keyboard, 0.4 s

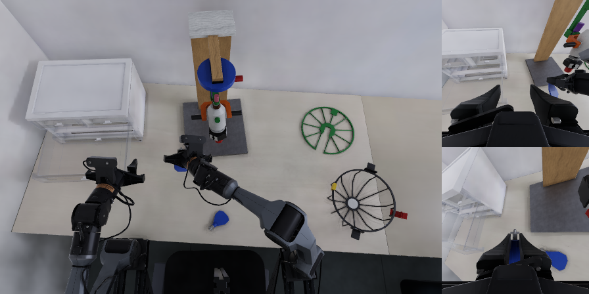R -120 910 343, -41 71 57, 90 41 13, 15. L -280 800 268, 7 60 80, 100 -2 -7, 57. Camera 1088, 2 93 37, 100 -2 0

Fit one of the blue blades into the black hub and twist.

R> d16 r45 w16 e5 j9 x15 L> d38 r9 w17 i6 e5 l6 x34
